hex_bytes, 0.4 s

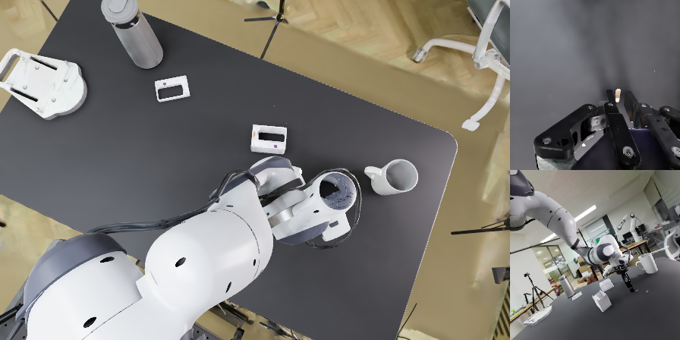R 150 951 85, 0 100 0, 36 0 93, 19. Camera 964, 0 98 20, 100 0 0

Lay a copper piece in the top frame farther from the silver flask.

7F98077F5800800800FFF
